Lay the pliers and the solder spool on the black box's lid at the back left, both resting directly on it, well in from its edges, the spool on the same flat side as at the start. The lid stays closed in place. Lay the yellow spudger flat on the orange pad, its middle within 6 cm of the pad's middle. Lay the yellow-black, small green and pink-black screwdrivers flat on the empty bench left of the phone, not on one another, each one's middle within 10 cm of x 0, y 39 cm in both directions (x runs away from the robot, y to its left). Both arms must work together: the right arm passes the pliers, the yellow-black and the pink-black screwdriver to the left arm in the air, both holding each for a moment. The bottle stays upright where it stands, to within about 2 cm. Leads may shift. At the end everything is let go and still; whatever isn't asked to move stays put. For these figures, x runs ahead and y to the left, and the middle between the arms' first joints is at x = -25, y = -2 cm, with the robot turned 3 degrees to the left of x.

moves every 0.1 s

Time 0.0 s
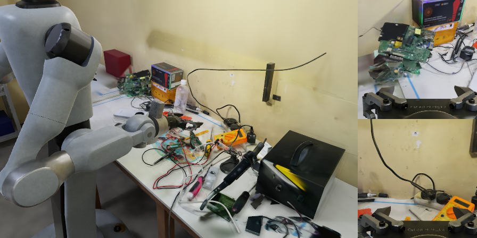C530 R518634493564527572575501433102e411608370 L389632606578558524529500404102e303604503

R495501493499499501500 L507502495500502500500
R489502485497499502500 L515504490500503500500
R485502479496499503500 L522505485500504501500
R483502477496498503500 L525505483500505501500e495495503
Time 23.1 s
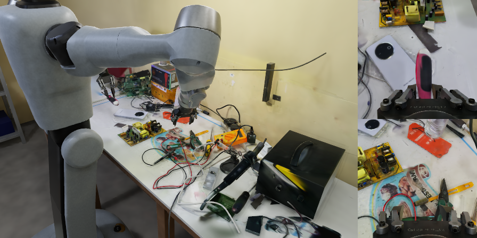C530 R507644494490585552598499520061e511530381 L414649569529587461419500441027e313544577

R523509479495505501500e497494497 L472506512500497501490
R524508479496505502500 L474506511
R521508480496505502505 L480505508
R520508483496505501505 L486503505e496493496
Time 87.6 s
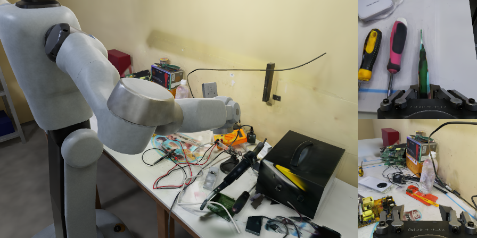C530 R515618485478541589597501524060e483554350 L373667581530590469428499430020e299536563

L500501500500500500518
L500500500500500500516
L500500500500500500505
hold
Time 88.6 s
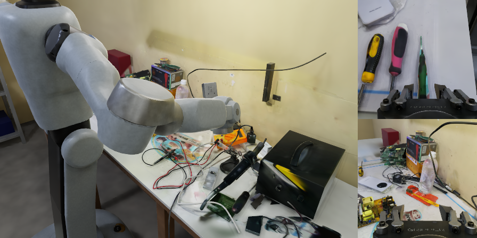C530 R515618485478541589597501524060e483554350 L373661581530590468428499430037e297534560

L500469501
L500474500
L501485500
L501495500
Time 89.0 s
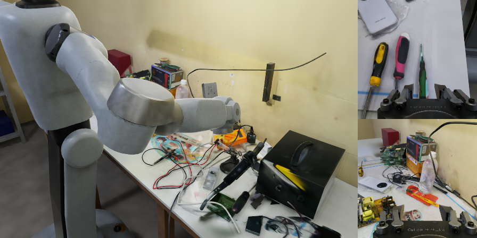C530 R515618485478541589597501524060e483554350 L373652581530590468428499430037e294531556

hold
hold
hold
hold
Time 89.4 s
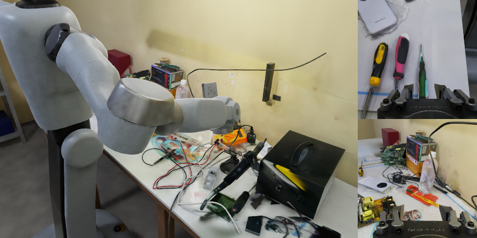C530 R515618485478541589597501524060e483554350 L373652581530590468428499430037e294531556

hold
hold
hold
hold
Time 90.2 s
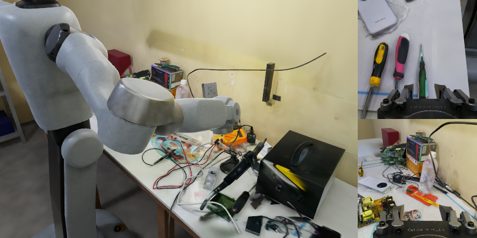C530 R515618485478541589597501524060e483554350 L373652581530590469428500430037e294531556

done
